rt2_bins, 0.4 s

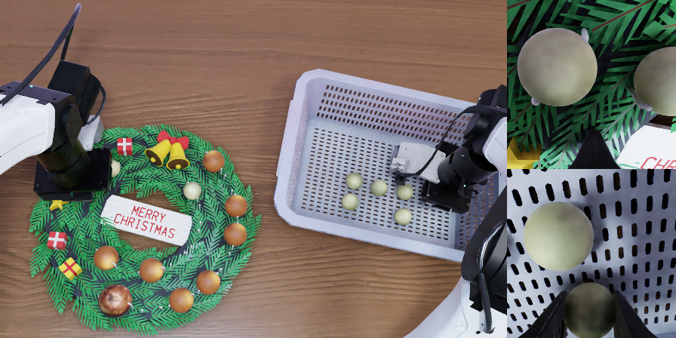R 323 -408 26, 8 -1 -100, 94 -34 8, 27. L 311 150 29, -4 -10 -99, 3 -99 10, 0. Camera 4 -7 833, 40 -11 -91, -3 -99 11

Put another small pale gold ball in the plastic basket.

0 128 128 127 128 128 128 194 128 128 128 128 128 128 255
